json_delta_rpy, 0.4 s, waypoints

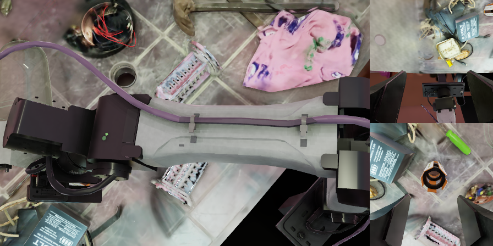R 340 47 127, 36 40 -84, 72 -69 -2, 70. L 272 269 310, 44 -1 -90, -2 -100 0, 87. Camera 149 0 764, 18 -19 -96, -71 -70 0

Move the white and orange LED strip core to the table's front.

{"right": {"position": {"x": 16.2, "y": 16.7, "z": -47.3}, "rotation": {"roll": 3.2, "pitch": -4.1, "yaw": 7.7}}}
